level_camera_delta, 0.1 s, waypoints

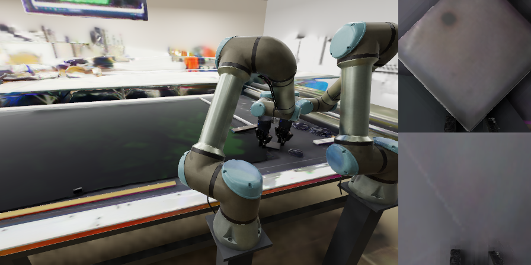R 516 544 1094, -5 100 -2, 33 -1 -94, 25. L 384 537 1050, 5 100 2, 34 0 -94, 25. Camera 553, 0 40 92, 100 0 0

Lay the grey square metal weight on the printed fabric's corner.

R499499500500500500493 L500498501500500500493
